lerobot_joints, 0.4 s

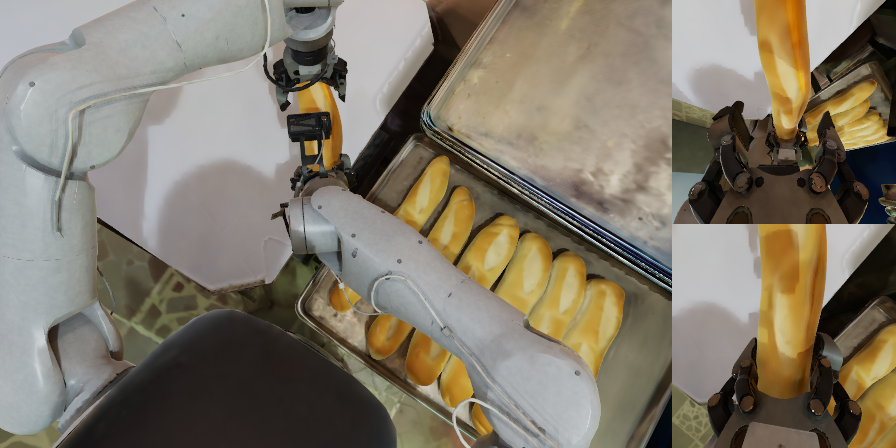R joints -153 94 156 -88 40 41 22, 439 176 117, 48 40 -78, 64 -77 0, 74. L joints 137 71 -122 -57 -71 49 -76, 515 242 194, -10 -7 -99, 62 -79 0, 91. Camera 208 -10 890, 20 13 -97, 56 -83 0
{"right_j1.pos": -153.3, "right_j2.pos": 93.6, "right_j3.pos": 156.0, "right_j4.pos": -88.3, "right_j5.pos": 40.4, "right_j6.pos": 40.8, "right_j7.pos": 21.6, "right_grip.pos": 61, "left_j1.pos": 136.9, "left_j2.pos": 70.7, "left_j3.pos": -121.7, "left_j4.pos": -57.2, "left_j5.pos": -71.0, "left_j6.pos": 48.7, "left_j7.pos": -75.7, "left_grip.pos": 76}

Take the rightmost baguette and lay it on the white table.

{"right_j1.pos": -152.2, "right_j2.pos": 96.4, "right_j3.pos": 154.6, "right_j4.pos": -86.0, "right_j5.pos": 43.7, "right_j6.pos": 40.1, "right_j7.pos": 20.2, "right_grip.pos": 57, "left_j1.pos": 136.2, "left_j2.pos": 71.7, "left_j3.pos": -119.1, "left_j4.pos": -57.2, "left_j5.pos": -73.8, "left_j6.pos": 47.5, "left_j7.pos": -74.9, "left_grip.pos": 76}
